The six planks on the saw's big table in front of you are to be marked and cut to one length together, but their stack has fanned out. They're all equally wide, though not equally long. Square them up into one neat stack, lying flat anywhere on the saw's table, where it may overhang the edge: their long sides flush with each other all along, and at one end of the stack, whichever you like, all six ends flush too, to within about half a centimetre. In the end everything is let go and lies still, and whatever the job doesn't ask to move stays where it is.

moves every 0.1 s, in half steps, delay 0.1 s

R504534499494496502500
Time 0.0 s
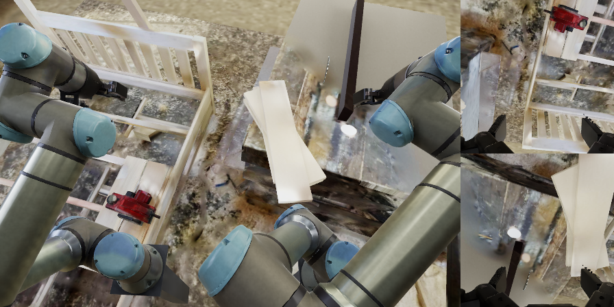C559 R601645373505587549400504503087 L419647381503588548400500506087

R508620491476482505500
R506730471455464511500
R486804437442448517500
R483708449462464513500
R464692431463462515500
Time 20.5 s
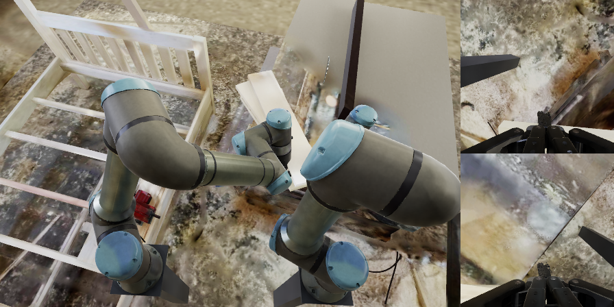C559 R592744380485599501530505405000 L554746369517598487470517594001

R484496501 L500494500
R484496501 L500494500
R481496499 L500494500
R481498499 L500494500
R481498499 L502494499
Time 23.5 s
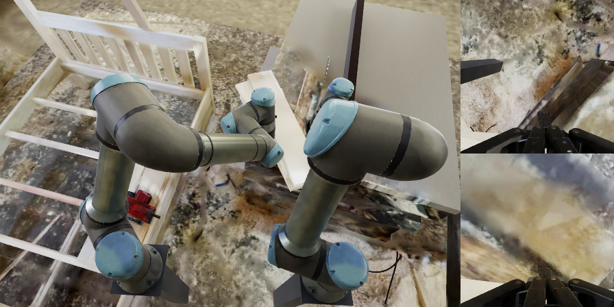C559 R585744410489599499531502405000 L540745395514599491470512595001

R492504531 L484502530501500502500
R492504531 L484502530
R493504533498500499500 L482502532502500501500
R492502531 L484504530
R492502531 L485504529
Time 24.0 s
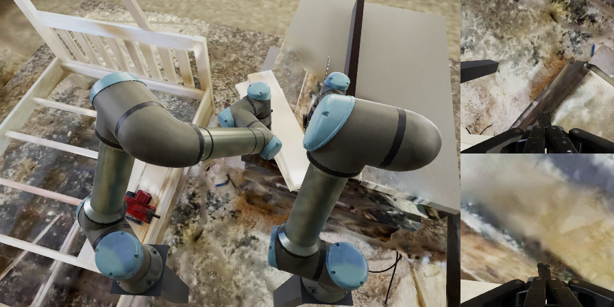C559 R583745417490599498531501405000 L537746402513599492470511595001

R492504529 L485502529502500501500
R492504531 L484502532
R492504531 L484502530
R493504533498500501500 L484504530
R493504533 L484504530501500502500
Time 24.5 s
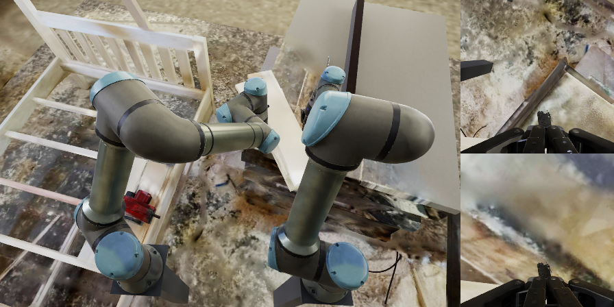C559 R582745424490599498531501405000 L534746408513599494470510595001

R493504533 L484504532
R492504529498500499500 L484502530502498501500
R492504529 L484502530
R492504531 L484502530
R493504533 L484504530501500502500
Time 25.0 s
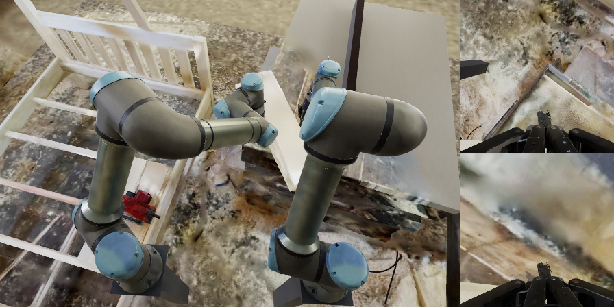C559 R581745431491600497531500405000 L531746415512599495469509595001

R492504531 L484504530
R492504531 L484504530502500501500
R492504531498500501500 L484502532
R493506533 L484502530
R492504529 L485502529501500502500
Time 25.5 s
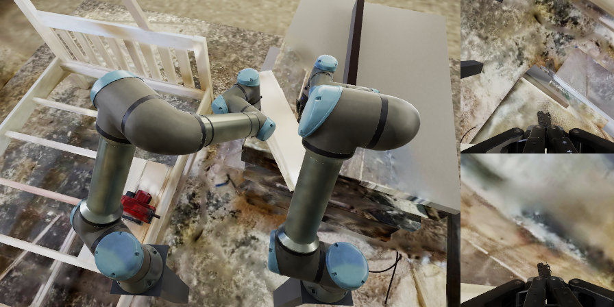C559 R580746438491599496531499405000 L528747422512599496469507595001

R492504529498500499500 L483504528
R492504529 L484504530503500503500
R493506533 L482504530
R492506531 L484502530
R491504534 L484502532
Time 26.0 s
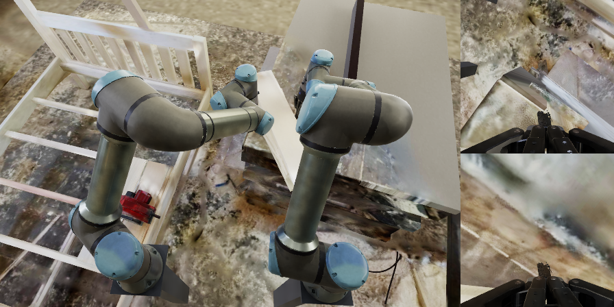C559 R578746446491600496531498405000 L525747428511599498469506595001

R492504531 L484502530
R493504533498502499500 L484504530502500501500
R492504529 L485504527
R492504529 L485504529
R492506529 L484502530
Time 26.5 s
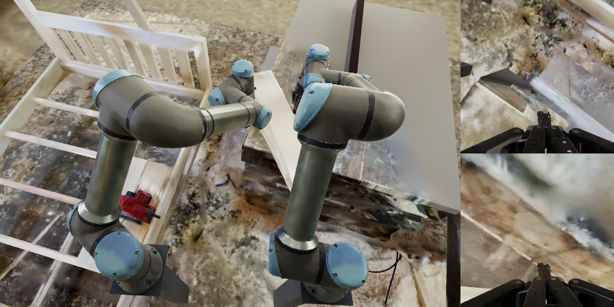C559 R577746453492600495530497405000 L522748435510599499469504595001

R492506531 L484502530
R493506533 L484502530502500501500
R492504531498500501500 L484504530
R492504531 L484504530
R490504532 L484502532
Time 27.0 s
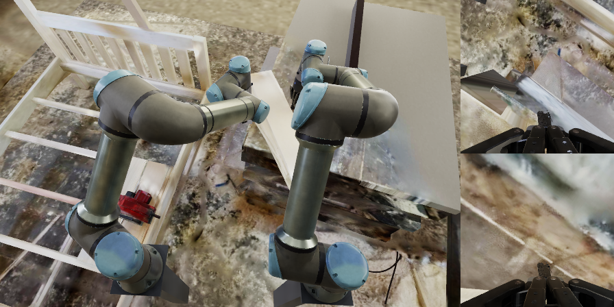C559 R576747460492600494530497405000 L519748442510600500469503595001

R492506531498500499500 L485502529
R491506527 L484502525501500502500
R494504523 L488504522
R493504521 L487504520
R495504520 L489504520
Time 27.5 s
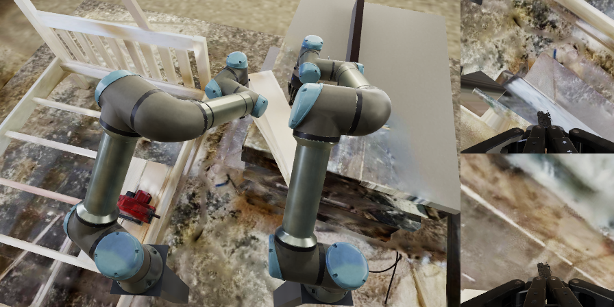C559 R575747466493600494530496405000 L516748448509600501470502595001

R495506518 L488502516502500501500
R494504516 L490502515
R494504514 L489502513
R496504514 L491502513
R495504512 L493502510
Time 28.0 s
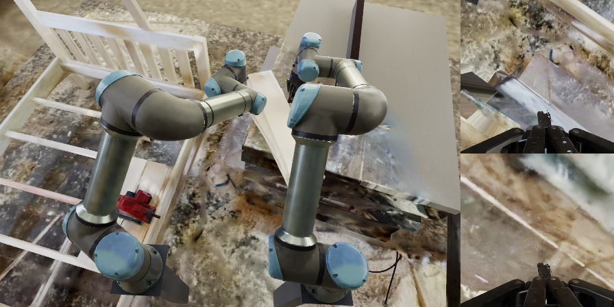C559 R574747470493600494530496405000 L515748451509600502470501595001

R495504510 L493502510
R495504510498500501500 L493502510
R496504509 L492502509
R496504507 L494502508
R495504506 L495502506
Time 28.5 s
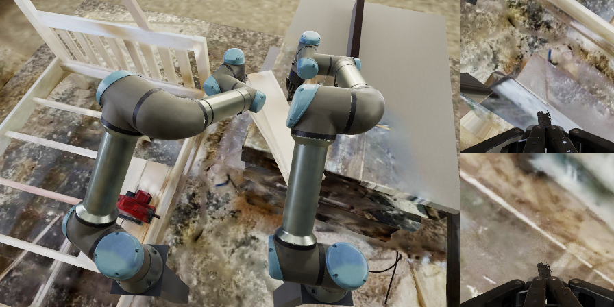C559 R573748472493599493530495405000 L514749453509600502470501595001

R495504506 L495502506
R497504505 L495502504
R497504505 L495502504
R497504505 L495502506
R495504506 L495502506
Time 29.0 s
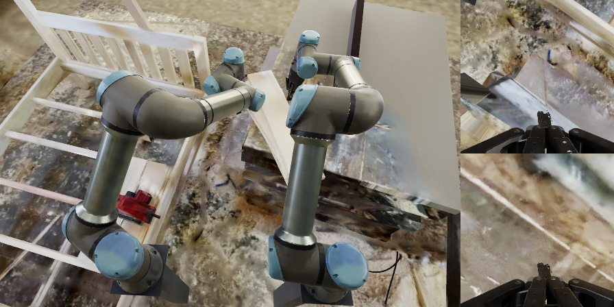C559 R573748473493599493530495405000 L513749454509600502470501595001

R495504506 L495502506
R495504506 L495502504
R497504505 L495502504
R497504505 L495502504
R497504505 L495502506
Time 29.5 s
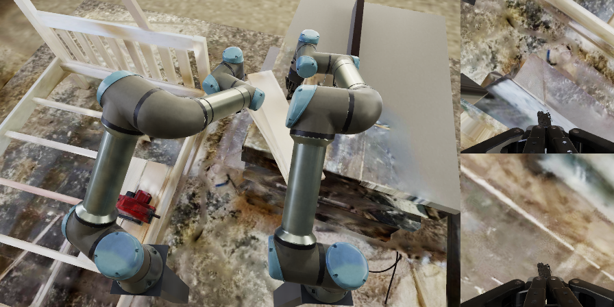C559 R573748475493599493530495405000 L513749455509600502470501595001

R495504504 L495502506502500501500
R496504501 L497500503
R496502501
hold
hold
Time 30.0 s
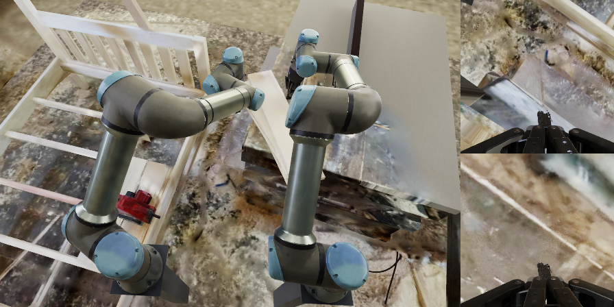C559 R573748475493599493530495405000 L512749456508600503470500595001

R498504499
R498504499
R498504499
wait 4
R493504512498492499500 L509502495498492499500
R490504522498484499500 L518504491498484499500
R488504531498476499500 L527506486498478499500
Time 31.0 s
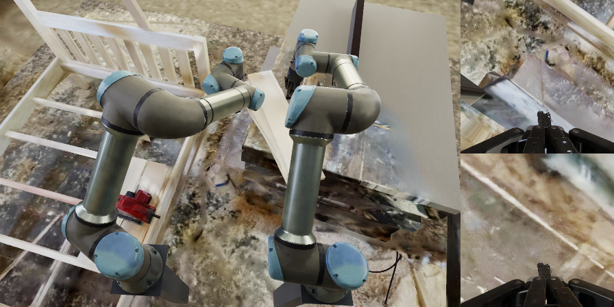C559 R572749477493599492534494406000 L513749455509600502465501594001

R493502525500480500500 L523508487500482500500
R491502513500488500500 L517504495500490500500
R492500500 L511502501
R488500493 L508498506
R488496493 L505502503
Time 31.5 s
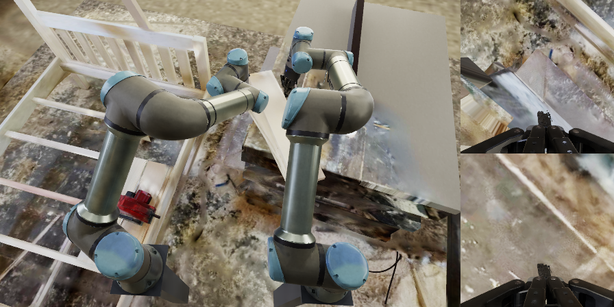C559 R569750479494599490542494410000 L517749454508600503458501591001

R486494494
R485492492
R481494493
R481494491
R481494493 L501502502
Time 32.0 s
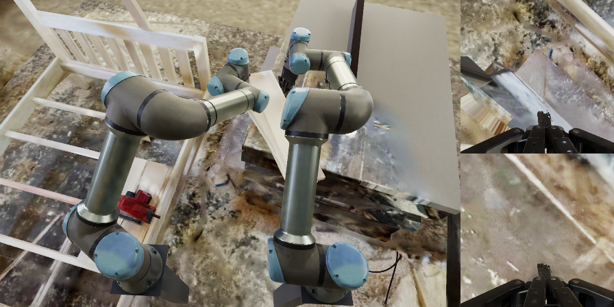C559 R567749478494599491542494409000 L517749455508600503458501591001

R480494489 L501500502
R481494491
R479494492501500502500
R479494492 L498498501
R478494490
